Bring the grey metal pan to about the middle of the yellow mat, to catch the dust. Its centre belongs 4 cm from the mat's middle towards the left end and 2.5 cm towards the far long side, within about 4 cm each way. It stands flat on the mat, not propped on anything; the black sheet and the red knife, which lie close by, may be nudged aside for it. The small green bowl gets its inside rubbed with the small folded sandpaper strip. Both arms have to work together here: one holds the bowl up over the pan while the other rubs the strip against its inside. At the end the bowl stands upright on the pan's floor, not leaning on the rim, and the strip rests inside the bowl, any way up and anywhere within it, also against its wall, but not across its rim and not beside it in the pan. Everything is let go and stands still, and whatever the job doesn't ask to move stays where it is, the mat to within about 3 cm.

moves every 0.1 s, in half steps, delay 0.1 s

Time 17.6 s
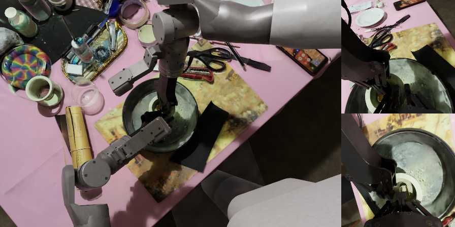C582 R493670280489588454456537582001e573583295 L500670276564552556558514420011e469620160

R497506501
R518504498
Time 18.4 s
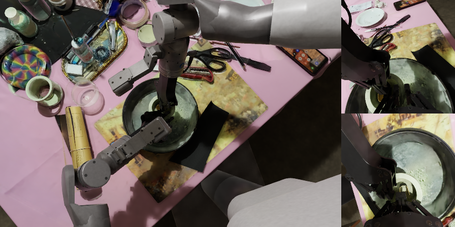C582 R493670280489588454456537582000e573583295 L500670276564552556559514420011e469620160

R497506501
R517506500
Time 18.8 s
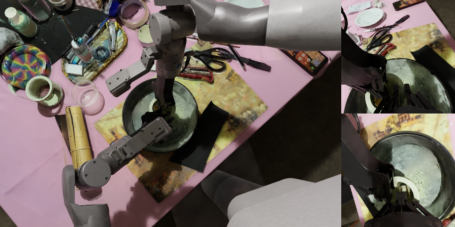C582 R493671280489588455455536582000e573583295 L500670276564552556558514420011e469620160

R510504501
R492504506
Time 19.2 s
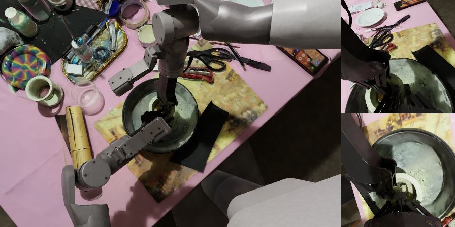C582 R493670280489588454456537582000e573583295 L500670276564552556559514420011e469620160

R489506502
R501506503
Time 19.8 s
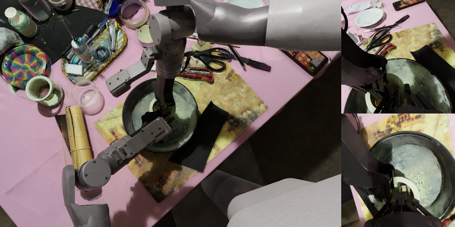C582 R492671280489588455455536582001e572583295 L500670276564552556558514420011e469620160

R505504504
R505504504
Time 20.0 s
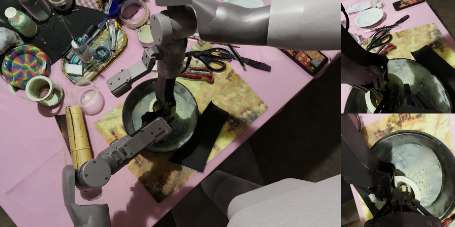C582 R493671280489588455455536582000e573583295 L500670276564552556558514420011e469620160

R505504504
R505504504
R505504504
R504504501
R504502501
hold
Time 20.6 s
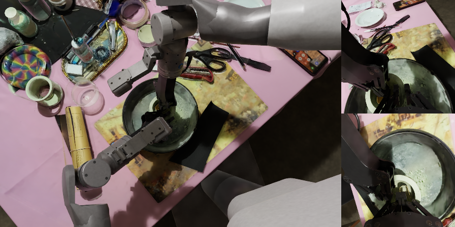C582 R493671280489588455456536582000e573583295 L500670276564552556558514420011e469620160

hold
hold
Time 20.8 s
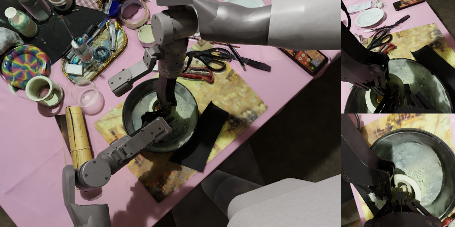C582 R493671280489588455456537582000e573583295 L500670276564552556558514420011e469620160

hold
R500498500501500498514
R500494500501500498508
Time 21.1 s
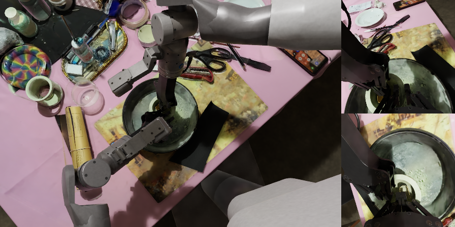C582 R494671280489589455456536582001e573583295 L500670276564552556558514420011e469620160

R502464507500500500505
R502434511 L503502499
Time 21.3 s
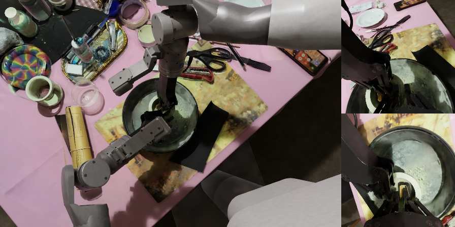C582 R494671281490589455457536582008e574582295 L500670276564552557558515420011e469620160

R496444511 L503504499
R507452517499500504540 L503528499
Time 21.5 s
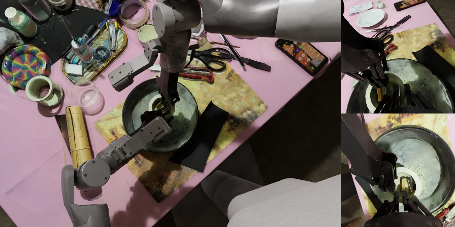C582 R495665282490589456457536583007e575579297 L500670276564552557558515420011e469620160

R523448525497498501540 L501552496
R517456525499500502540 L501544496
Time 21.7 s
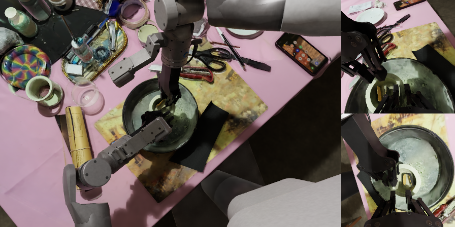C582 R497661284490589455457537582029e577577298 L500673277564552557558515420011e469621161

R519458525499500502534 L501542498
R528452529497498501522 L500550500
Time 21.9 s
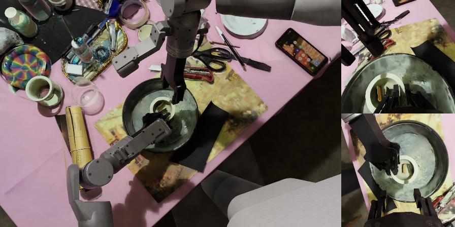C582 R499658287490589455457536582056e580574300 L500677276564552556558515420011e470622162

R520460528499500502510 L501542498
R523460527e519458511 L501528498
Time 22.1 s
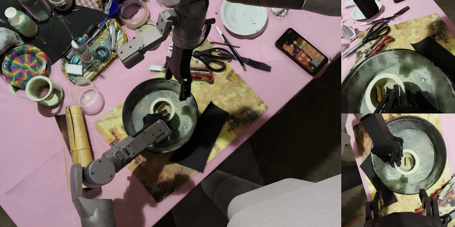C582 R502653291490589455457537582071e583571301 L500681276564552556558515420011e471623163

R532454530e524450510 L500524500
R523462531 L501520498
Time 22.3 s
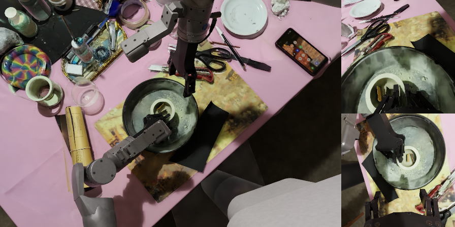C582 R505650293490588455457537582071e585568302 L500684276564552556558515420011e471623163

R508480509 L501510498498500499514
R498492493 L500504500498500499509
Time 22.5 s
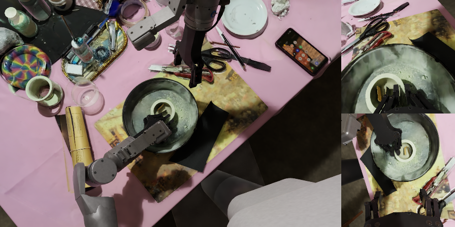C582 R507648296490589456457536583071e587565303 L500685276564552556558514420011e471624164

R496494494 L500502500498500499507
R496492494 L501504498
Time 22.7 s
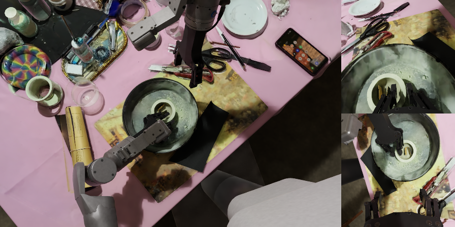C582 R507647296490589456457536583071e587564303 L500685277564552556558514420019e471624164

R496492494 L501504496
R496494494 L501502496
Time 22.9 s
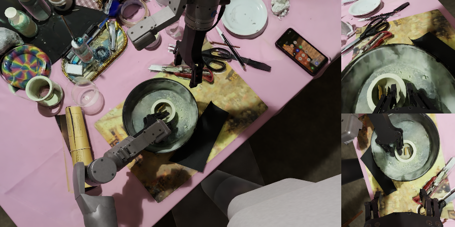C582 R507647296490589456457536583071e587564303 L500685277564552556559514420019e471624164

R498496495 L498472495500500500540
R497496497 L496442494500500500540
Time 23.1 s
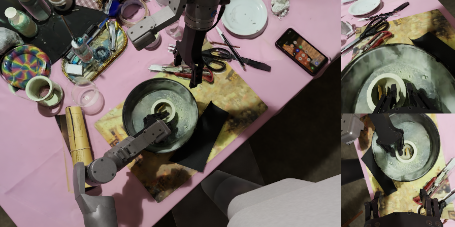C582 R507647296489589455457536583071e587564303 L500684276564552556559514420025e471623164

R497496497 L492444497501500503540
Re492482497 L482448485501500503523
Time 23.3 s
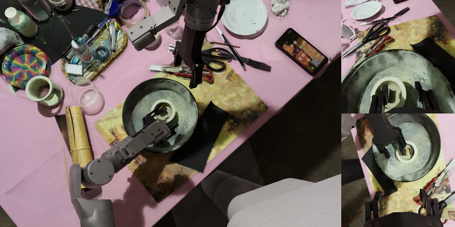C582 R507647296490589455457537582071e587564303 L500679276564552556559514420056e470622162

Re492480497 L471444473500500500511
R504504508 L466446471
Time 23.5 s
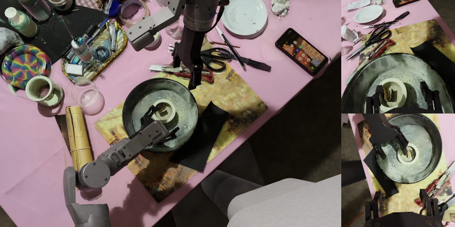C582 R507646295489588454456537582071e586563303 L498673274564552556559514420070e469620160

L475464481
L480470485
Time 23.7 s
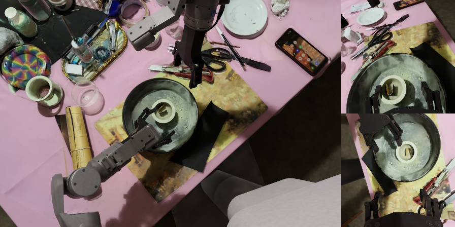C582 R507647296490589455456536582071e586562303 L495668272564552556559514420071e468617157

L481470483
L481474483e478470484
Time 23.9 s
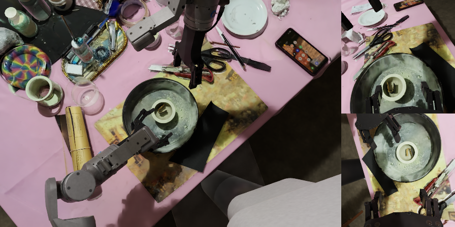C582 R507647296489589455456537582071e586562303 L494665270564552556559514420072e467615155

Re492482497 L484480486e475470487
Re491482497 L487484489
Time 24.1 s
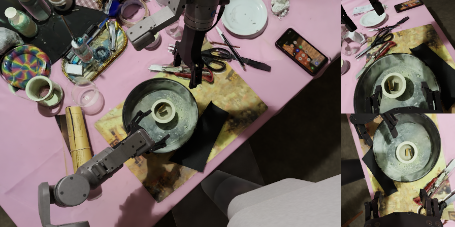C582 R507647295489588454456537582071e586561303 L492662269564552557559513420072e465613154

R502500505 L490486492
L492488493
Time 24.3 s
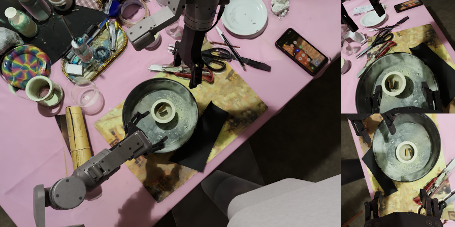C582 R507647296490589455456536582071e585560303 L491661268564552556559514420072e464611153

L494490494
L494490494e483480494
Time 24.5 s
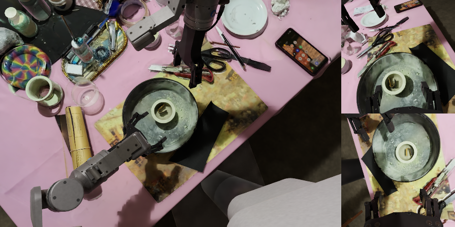C582 R507647296489589455456536582071e585560303 L490660267564552556559514420072e464610152

L494492494e480478495
L494494494
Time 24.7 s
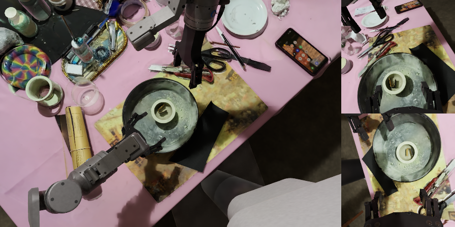C582 R507647296489589455457537582071e585560303 L490659267564552557559514420072e463609152

L495492496
Re494488498 L499494497
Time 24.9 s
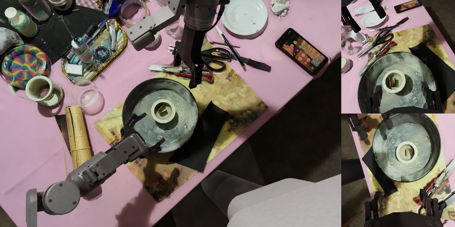C582 R507647296489589455457537582071e585559302 L489658267564552556559514420072e462607151

Re494490498
hold
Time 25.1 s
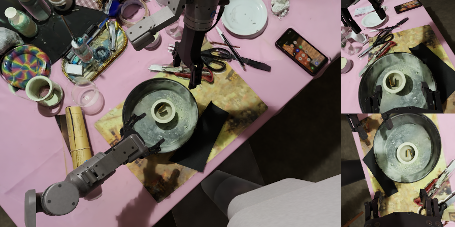C582 R507646296489588455456537582071e584559302 L489658266564552556559514420072e462607151

hold
hold
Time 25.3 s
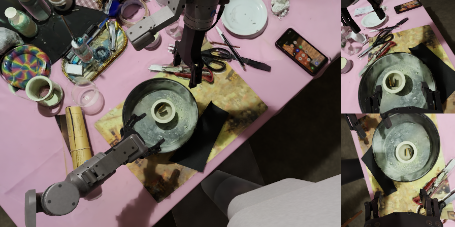C582 R507647296490589455456536582071e584558302 L489658266564552556559514420072e462607151

hold
hold
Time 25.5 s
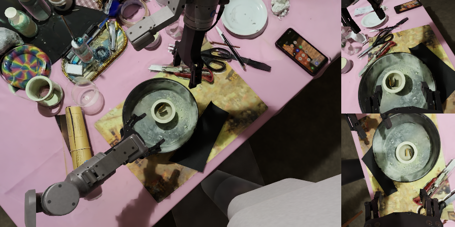C582 R507647296489589455456536582071e584558302 L489658266564552556559514420072e462607151

hold
hold
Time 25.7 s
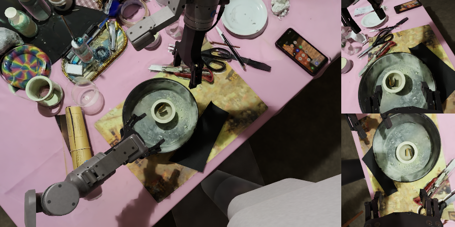C582 R507647296489589455457537582071e584558302 L489658266564552556559514420072e462607151

hold
hold
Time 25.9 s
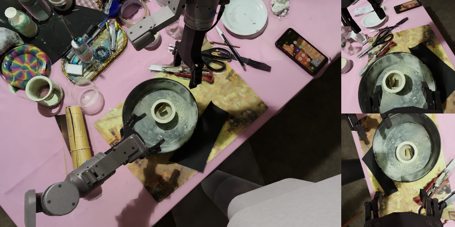C582 R507647296489589455457537582071e584558302 L489658266564552556559514420072e462607151

hold
hold
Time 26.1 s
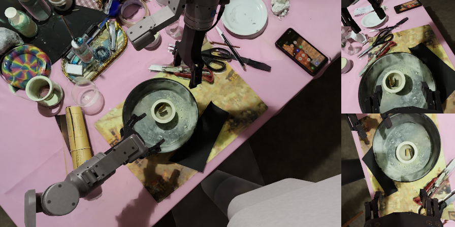C582 R507647296489589455457537582071e584558302 L489658266564552556559514420072e462607151

hold
hold
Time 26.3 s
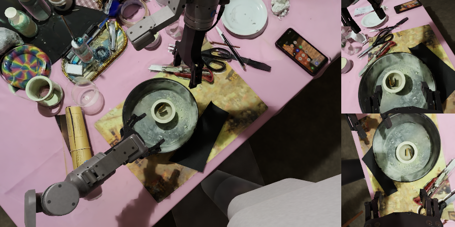C582 R507647296489589455457537582071e584558302 L489658266564552556559514420072e462607151

hold
hold
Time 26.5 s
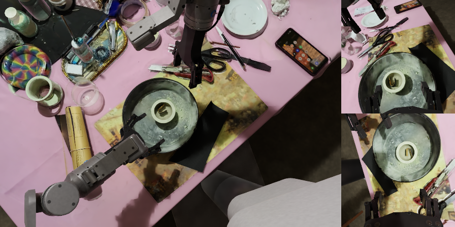C582 R507647296489589455457537582071e584558302 L489658266564552556559514420072e462607151

hold
hold
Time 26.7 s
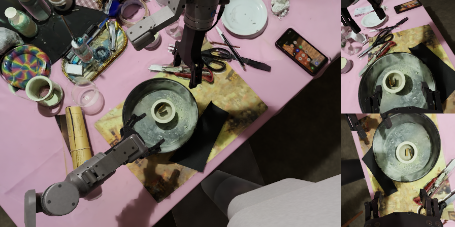C582 R507647296489589455457537582071e584558302 L489658266564552556559514420072e462607151

hold
hold
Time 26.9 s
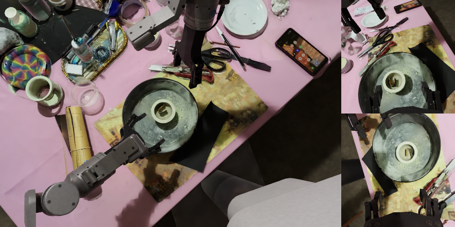C582 R507647296489589455456537582071e584558302 L489658266564552556559514420072e462607151

done
